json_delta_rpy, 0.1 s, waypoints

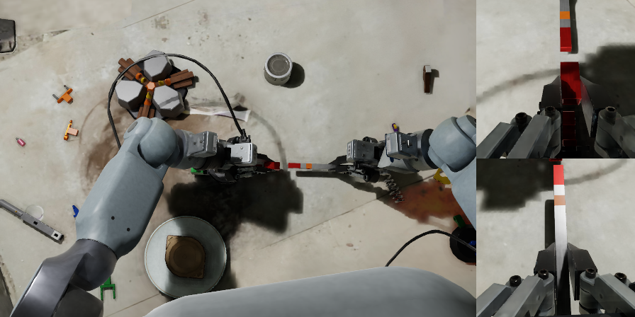R 312 -214 35, 10 61 -79, 98 -17 0, 11. L 332 -84 33, -13 -78 -62, -99 17 0, 16. Camera 117 19 1204, 20 -3 -98, -14 -99 0

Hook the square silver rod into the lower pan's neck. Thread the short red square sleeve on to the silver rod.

{"right": {"position": {"x": 1.4, "y": 12.4, "z": 0.0}, "rotation": {"roll": 0.2, "pitch": -0.1, "yaw": 0.2}, "grip": 0.00}, "left": {"rotation": {"roll": -0.3, "pitch": -0.1, "yaw": 0.1}, "grip": 0.00}}
